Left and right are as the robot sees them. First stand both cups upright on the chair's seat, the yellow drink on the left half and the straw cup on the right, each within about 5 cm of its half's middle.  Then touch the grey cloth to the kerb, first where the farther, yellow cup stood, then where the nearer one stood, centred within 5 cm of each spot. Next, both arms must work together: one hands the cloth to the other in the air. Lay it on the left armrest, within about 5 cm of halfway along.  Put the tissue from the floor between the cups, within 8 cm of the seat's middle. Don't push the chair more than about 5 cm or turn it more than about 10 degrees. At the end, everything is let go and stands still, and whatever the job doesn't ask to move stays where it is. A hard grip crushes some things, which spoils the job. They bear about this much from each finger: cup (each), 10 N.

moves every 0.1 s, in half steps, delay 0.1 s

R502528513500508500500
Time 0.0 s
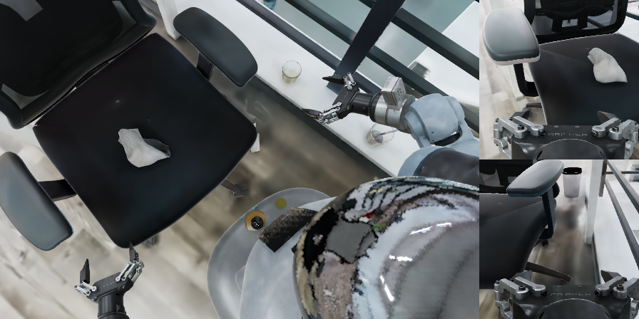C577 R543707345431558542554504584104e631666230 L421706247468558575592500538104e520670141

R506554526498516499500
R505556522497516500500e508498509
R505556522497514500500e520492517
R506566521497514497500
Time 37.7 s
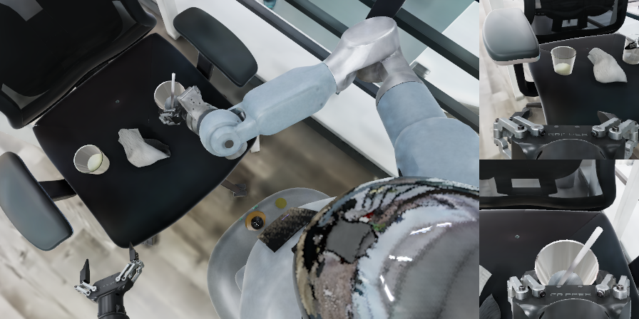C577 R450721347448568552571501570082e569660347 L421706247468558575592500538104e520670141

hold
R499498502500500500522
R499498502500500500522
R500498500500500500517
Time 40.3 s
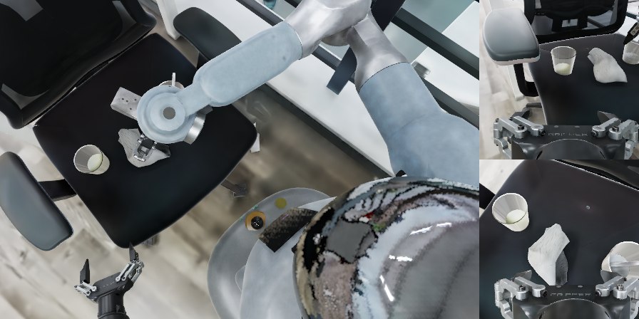C577 R443702315467593514539499592103e543632352 L421706247468558575592500538104e520670141

R485502487497494492500e467438498
R487498502500496494500
R491504495498496493500
R491504495497496495500e478454495
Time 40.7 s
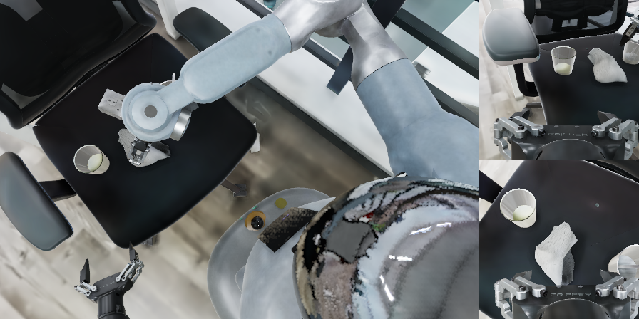C577 R441703312472595510535500594103e538624351 L421706247468558575592500538104e520670141

R491502492498496496500e478442495
R493498502501498496500
R494502498498498496500
R497502500e491476495
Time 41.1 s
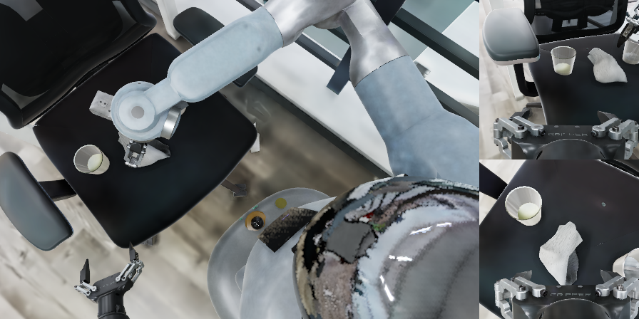C577 R439703310475597507532501595103e535617350 L421706247468558575592500538104e520670141

Re493476496
hold
hold
hold
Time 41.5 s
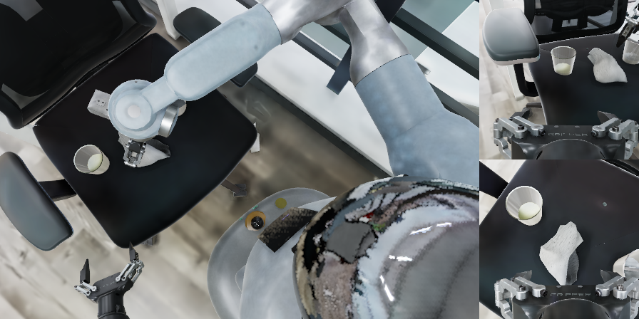C577 R439703310475597507532501595103e534615350 L421706247468558575592500538104e520670141

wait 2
R493530502
R489560504
R492572503
R490568505501500498494e482526490
R486562507501500498494e481518489
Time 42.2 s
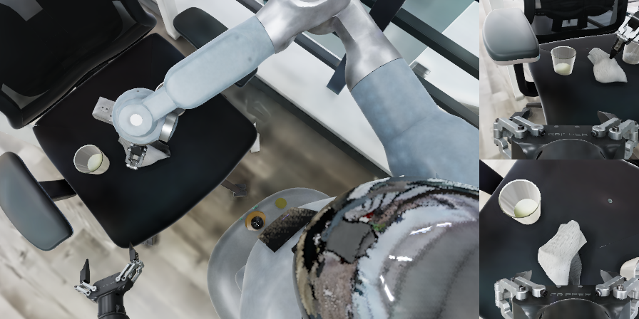C577 R436713311475597507531501595103e532621349 L421706247468558575592500538104e520670141

R491556508501500498492
R491546508500502500495
R496528505
R497522503500500500490e488490495
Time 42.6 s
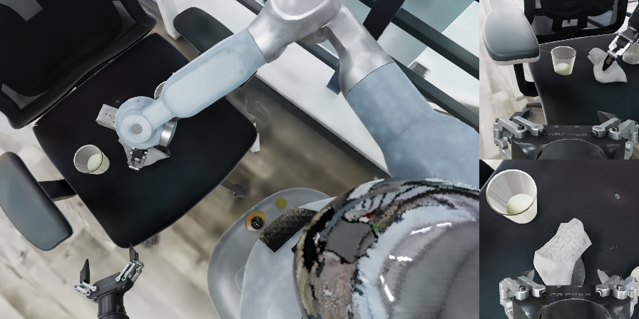C577 R434723312476597507532501595096e529624347 L421706247468558575592500538104e520670141

R495522503500500500494e485486493
R496520507501500498492
R496516507
R496516505
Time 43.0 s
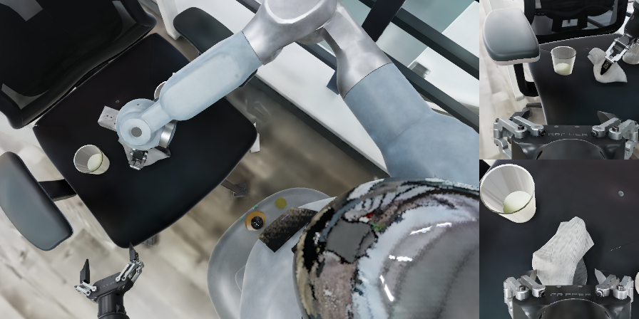C577 R433727312476597507532501595087e527623346 L421706247468558575592500538104e520670141

R499516502
R499514502e491490495
R497512503e490486494
R496510505
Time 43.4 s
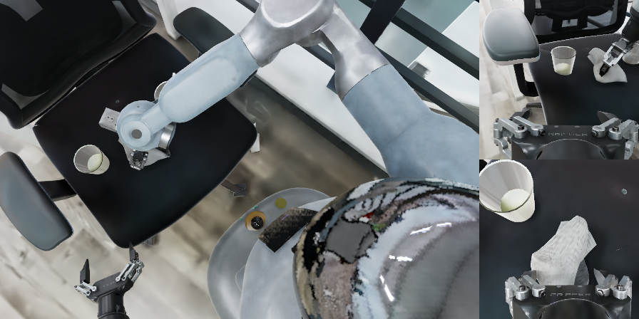C577 R433730312476597507532501595086e526624345 L421706247468558575592500538104e520670141

R499506504502500501494
R500504503502500501494
R503502500500500500488
R502502501500500500488
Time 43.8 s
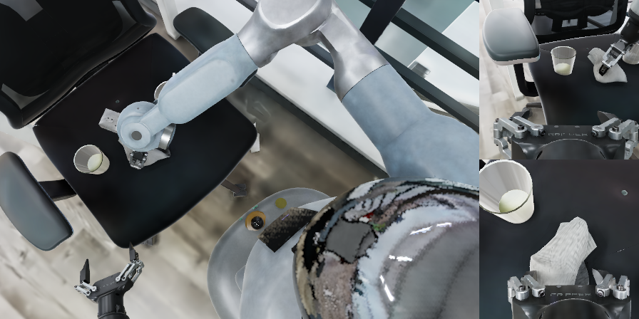C577 R432731312475597507532501595081e525623345 L421706247468558575592500538104e520670141

R502500501500500500488
R502500501500500500488
R502500501501500498488
R502500501501500498488
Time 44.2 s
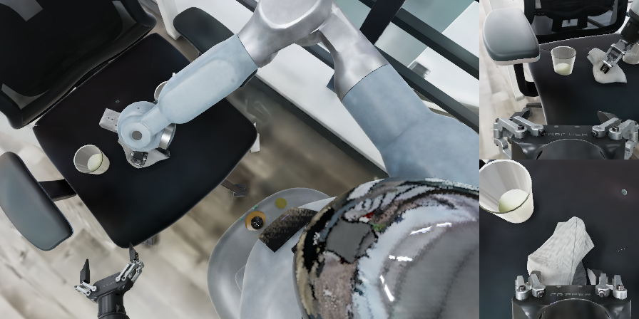C577 R432731312476597507532501595065e525623345 L421706247468558575592500538104e520670141

R500500500500500500488
R500500500500500500488
R500500500500500500488
R501500498500500500488
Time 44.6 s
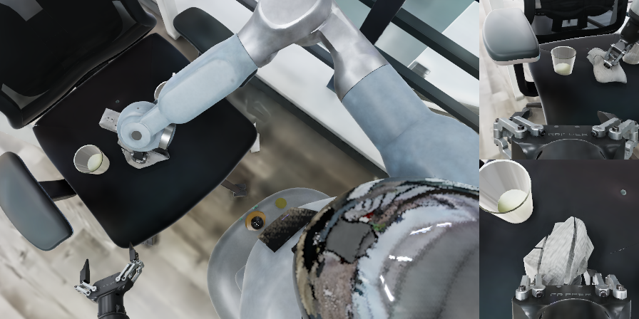C577 R432731313476597508532500595052e525623345 L421706247468558575592500538104e520670141

R500502497500500500488
R501502496498500499488
R501502496498500499494
R501502496500500500494
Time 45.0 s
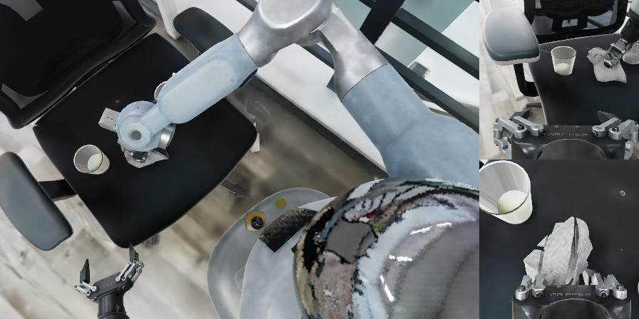C577 R432730313476597508532500595051e525623345 L421706247468558575592500538104e520670141

R501502496500498500494
R501504496500498500504
R501504498
hold
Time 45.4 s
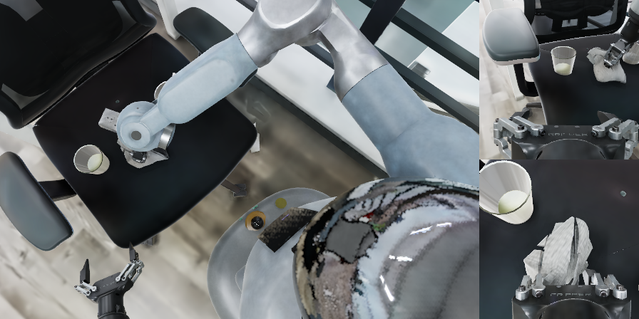C577 R432730313475597508532500595051e525623345 L421706247468558575592500538104e520670141

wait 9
R503478500
R503454500
R513426500500496497500
R525412505501492496500
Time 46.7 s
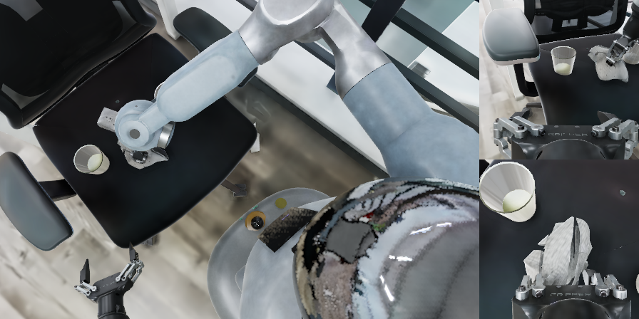C577 R434726311477597507531501595051e526620346 L421706247468558575592500538104e520670141

R543430505502488494500
R557456504504484493500
R565472501502482491500
R570476502503482490500
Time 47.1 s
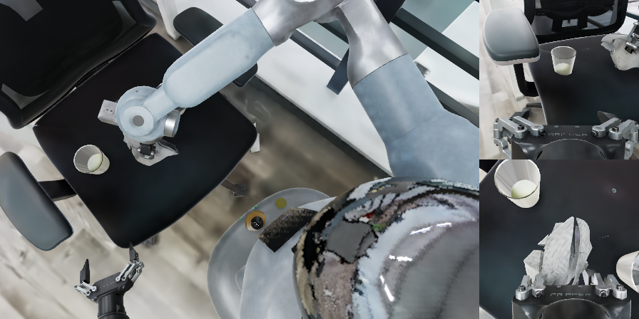C577 R444715312482598506522498598051e531610348 L421706247468558575592500538104e520670141

R571478500502482489500e518406494
R568480500502482489500e505372475
R569480515506482490500
R572484514506484490500
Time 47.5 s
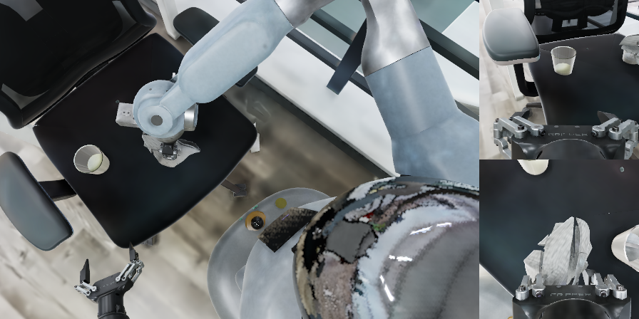C577 R458712310490599503509498600051e535594347 L421706247468558575592500538104e520670141

R573484510505484491500
R572486511505488491500
R575488514503492490500e518432473
R572490517505492491500e519440474
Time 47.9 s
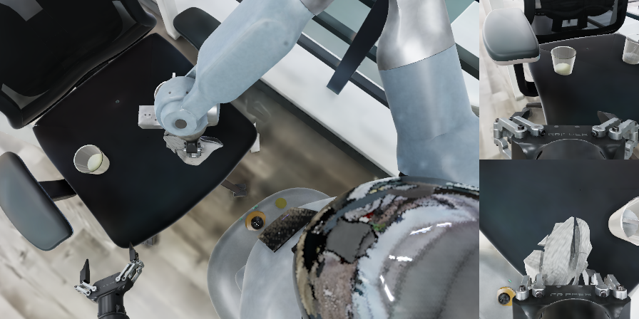C577 R475710311498600504499496600051e539577342 L421706247468558575592500538104e520670141

R568492522505494494500
R571496519502498494500
R571498519502502494500e529466488
R568502522504504495500e521460481
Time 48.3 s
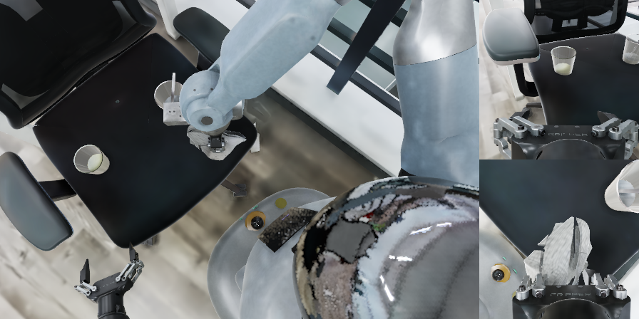C577 R490709315503600506498495600051e544570340 L421706247468558575592500538104e520670141

R567502529507506495500
R567504529504508495500
R565508529504514498500
R562510535506518500500e525476490
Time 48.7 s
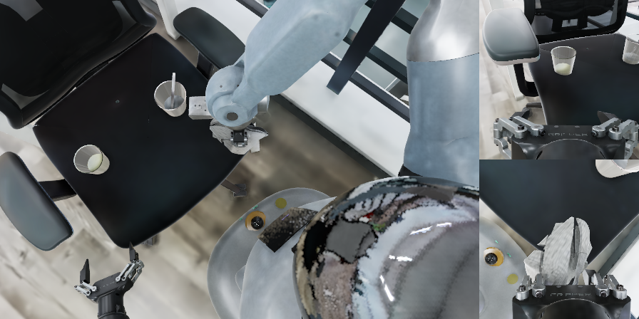C577 R503711320507599509504491600051e549565339 L421706247468558575592500538104e520670141

R563512531504518498500e519472484
R561512539506520500500
R558516539504524501500
R556518540506526502500
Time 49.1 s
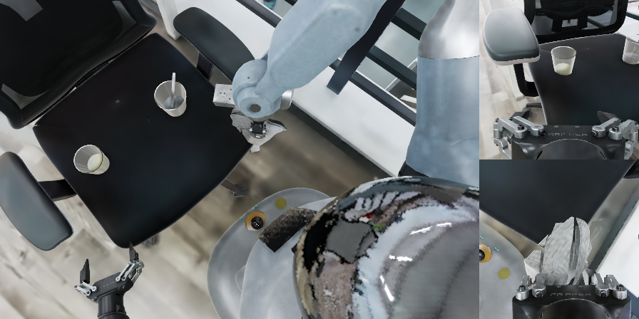C577 R516714327509599510519488598051e554563339 L421706247468558575592500538104e520670141

R553520540506526502500e523498504
R554522541505528504500e523500504
R552524547506530505500
R550528546506530505500
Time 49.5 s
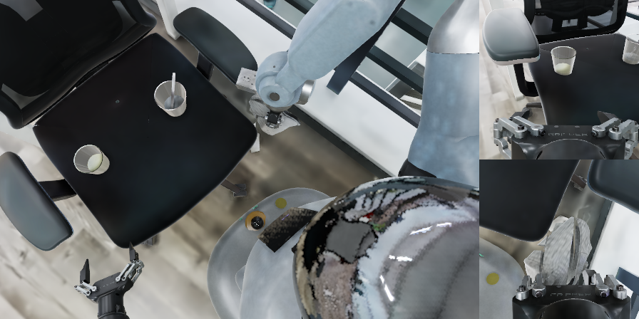C577 R525718334509599512536486592051e559564341 L421706247468558575592500538104e520670141

R547532543507530504500
R543534548507530504500
R538538548506530505500e548542530
R535540551508532507500e552548531
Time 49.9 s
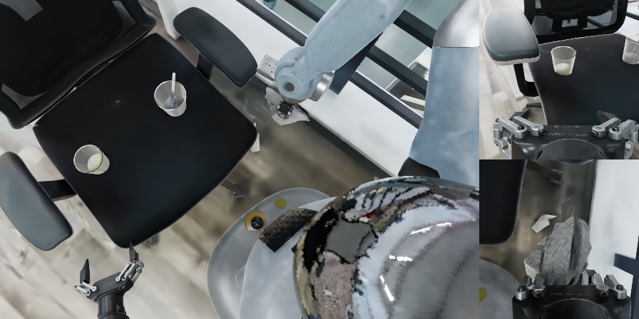C577 R535725343509599514555483582051e566569345 L421706247468558575592500538104e520670141

R530544552509530508500
R527546552510528506500
R524548552510528506500
R520550551511528509500e540560524
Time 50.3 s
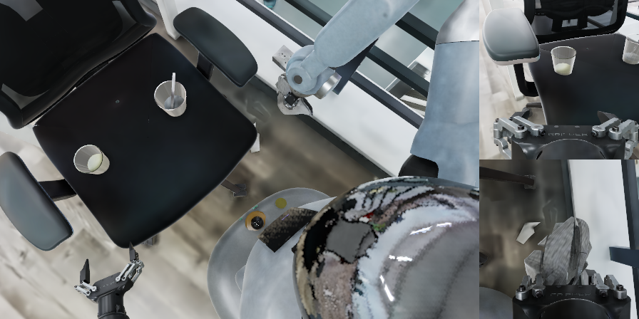C577 R541734352508598518571482568051e573579350 L421706247468558575592500538104e520670141

R515552553511528509500e543566524
R507556551511526509500
R497556553512524510500
R497558550512524510500e518570516
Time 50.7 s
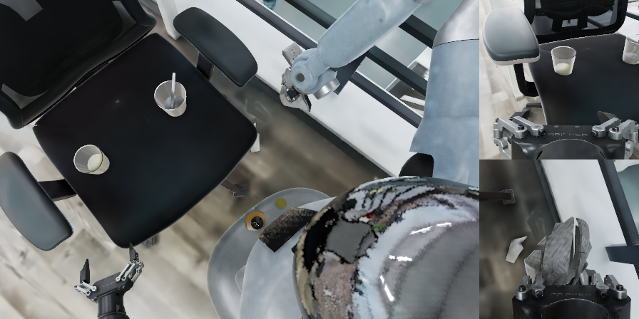C577 R544746362506597524584482552051e578591355 L421706247468558575592500538104e520670141

R495556549511522509500e522572514
R492558549511520509500
R490558552512520510500
R492558549512520510500e510570506
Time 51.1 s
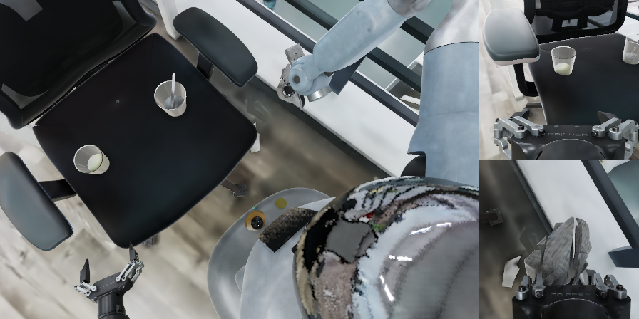C577 R543758370504595530592485537051e580605357 L421706247468558575592500538104e520670141

R494556550511518509500e516572503
R497556550511518509500
R494554553511518509500
R495556551511516509500
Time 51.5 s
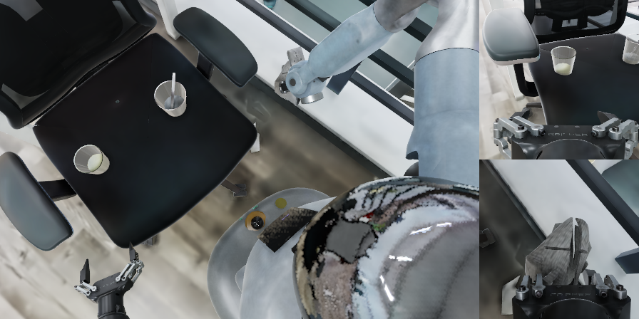C577 R543770379502593536596488524051e581619358 L421706247468558575592500538104e520670141

R497556556511514509500e515570492
R503554552510512506500e522572490
R508554555508512507500
R504554556508508507500
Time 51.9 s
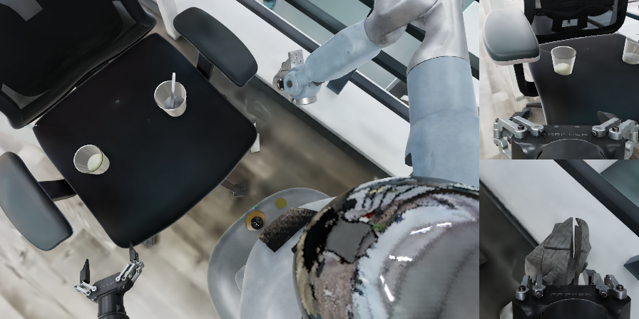C577 R543783388500591541599493514051e581633356 L421706247468558575592500538104e520670141

R506552558508508507500
R508550555508504507500e511560484
R513550559506502505500e518560479
R519550558505502507500
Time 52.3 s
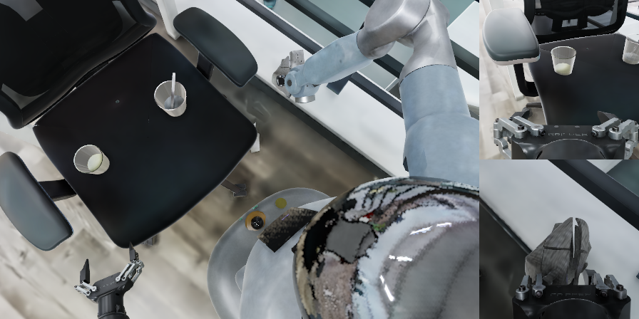C577 R543793396498590544599497512051e581643354 L421706247468558575592500538104e520670141

R519550558505498504500
R520552554503494503500
R519548548503492503500
R517526538e504536483
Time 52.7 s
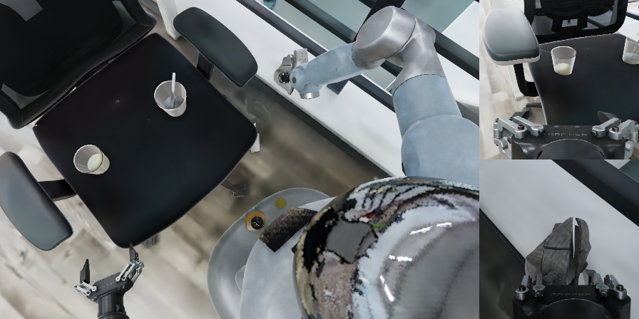C577 R546805405493589545599500515051e580653350 L421706247468558575592500538104e520670141

R509522523e503534481
R500526516
R502530510
R501522511
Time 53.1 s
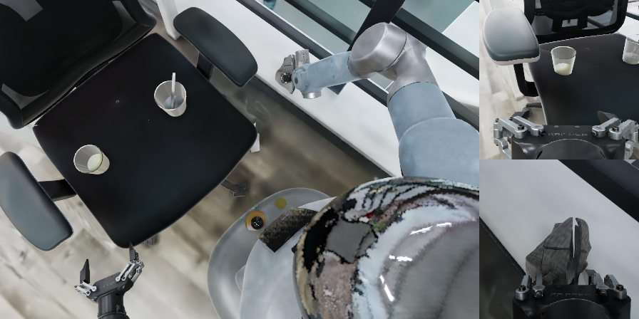C577 R548811407492589545599500517051e579661346 L421706247468558575592500538104e520670141

R502516513
R501512511
R502510510
R499508510
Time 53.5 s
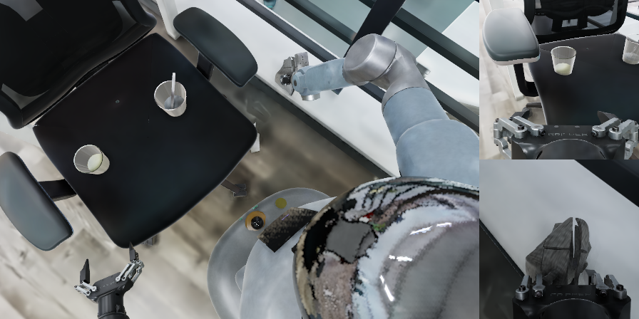C577 R548816408492589545599500516051e576666343 L421706247468558575592500538104e520670141

R498506509
R498506509
R501506508
R499502507
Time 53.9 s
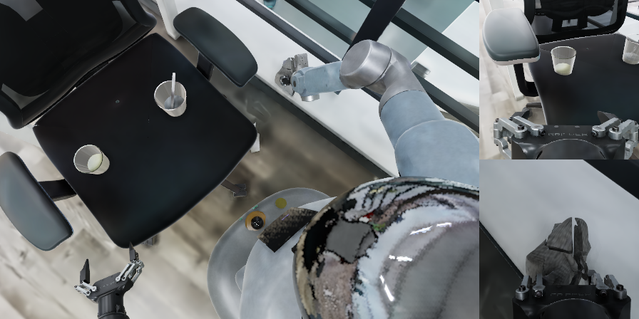C577 R548818408492589545599500516050e575668342 L421706247468558575592500538104e520670141

R499498507
R498496506502500501504e510502498
R498496506
R503496505
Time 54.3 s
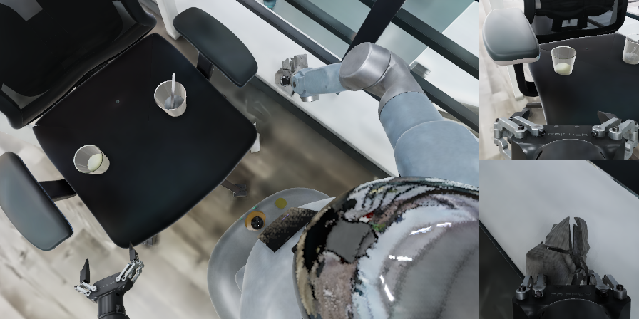C577 R548818408492589546599501517047e575669341 L421706247468558575592500538104e520670141

R502496507
R500496506
R499498504
R499498504
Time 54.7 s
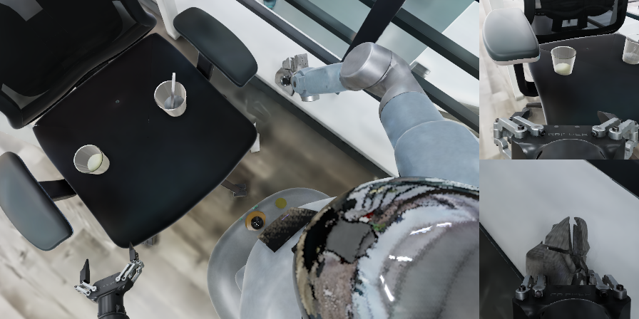C577 R548818409492589546599500516047e575669341 L421706247468558575592500538104e520670141

hold
hold
hold
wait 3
R503480487
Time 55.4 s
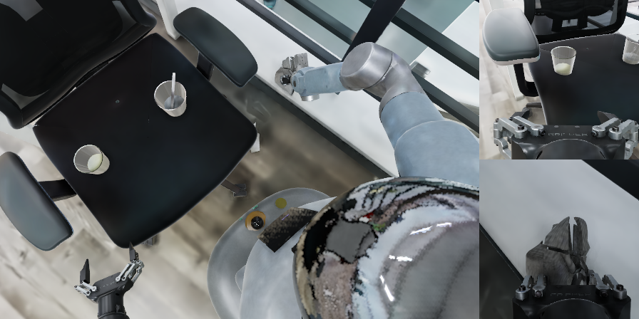C577 R548818409492588546599500516047e576668342 L421706247468558575592500538104e520670141

R505458475
R508442457498500499500
R506438437498500499500
R516460426501504493500
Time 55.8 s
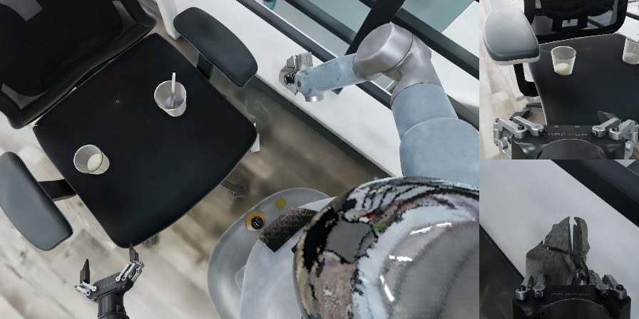C577 R552808405494588547599498515047e583660346 L421706247468558575592500538104e520670141

R525484424500506487500
R525496424502506486500e521504494
R536500436505508485500e518514489
R539512433503510484500
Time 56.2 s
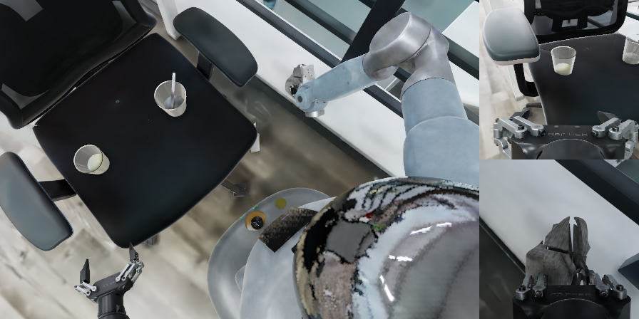C577 R558804393505586550599488510047e588655348 L421706247468558575592500538104e520670141

R538514435504508483500
R538514438505508485500
R546514437503510487500
R548512438503510487500e510530479
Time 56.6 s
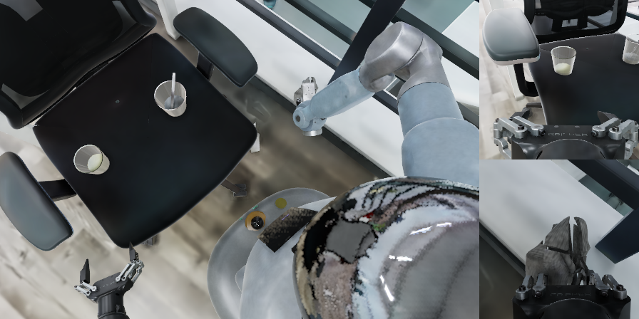C577 R567806381519583552597477502047e587660345 L421706247468558575592500538104e520670141

R546510440503510487500e518530476
R549510439502510491500
R550510445502510491500
R551508446501508493500
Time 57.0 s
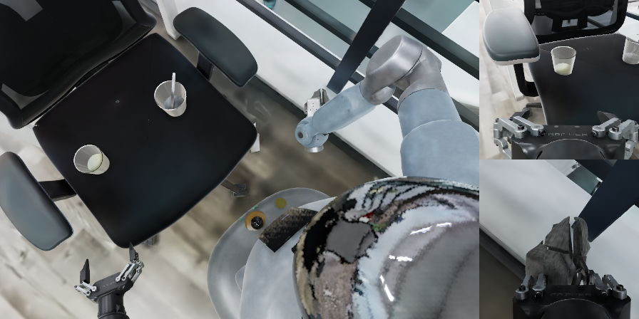C577 R578808370529580553595469494047e590665342 L421706247468558575592500538104e520670141

R553508448501508496500e536520476
R560506449503510497500e548518472
R564504450500512500500
R560504454500508503500
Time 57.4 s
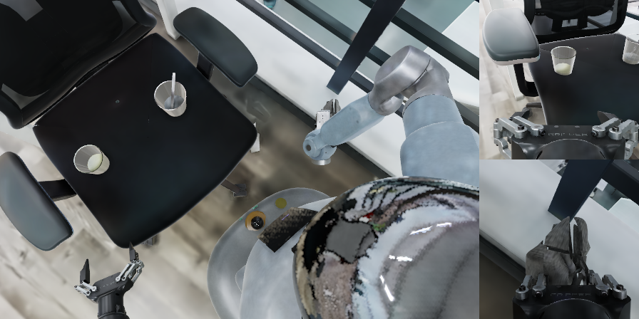C577 R589809360535578552593466488047e596668337 L421706247468558575592500538104e520670141

R562502458502508504500
R565500458499508507500e574494469
R565498461498508511500e588486465
R574498463498510511500
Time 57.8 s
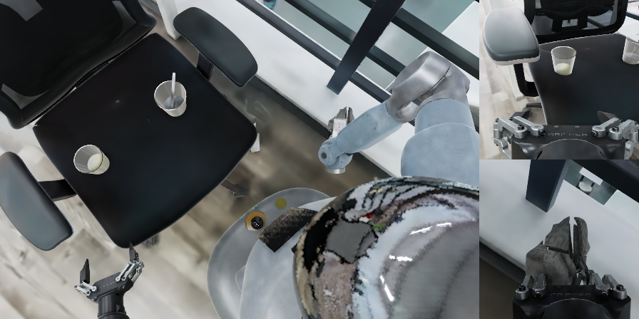C577 R601809353534579551594470483047e606667333 L421706247468558575592500538104e520670141

R567496465497508516500
R566494472496508520500
R575490477499508520500e582458462
R572496480498506524500e580460456
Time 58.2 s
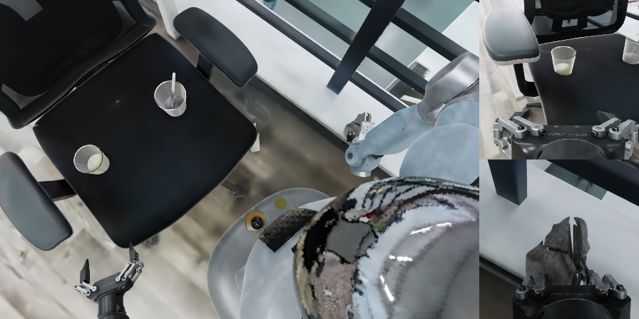C577 R615808348526584548596482479047e621660329 L421706247468558575592500538104e520670141

R571500479496506526500
R570498489497506521500
R542516494498504511500
R521530497
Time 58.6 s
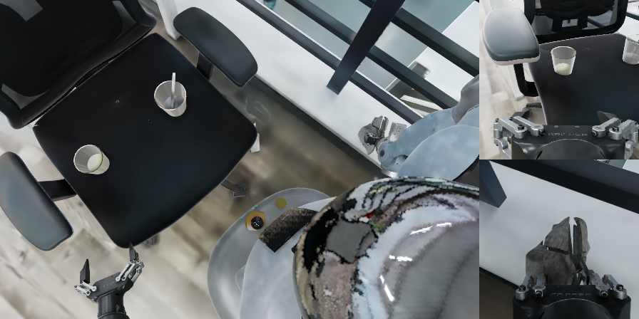C577 R627808345514588546597498476047e632654322 L421706247468558575592500538104e520670141

R501534498500500503500e501530474
R504528498e507522474
R511520502
R503516500500502503500
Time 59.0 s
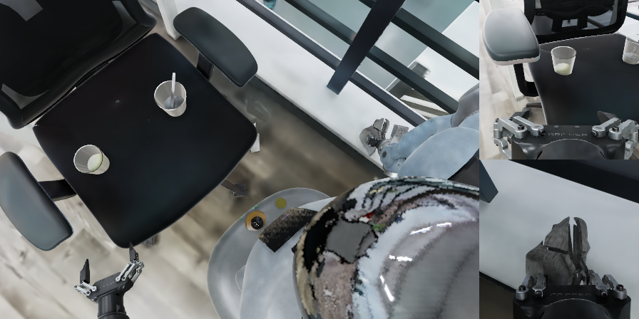C577 R629814345513588545597499476047e633658318 L421706247468558575592500538104e520670141

R498514499
R504514498
R501514498
R501512498
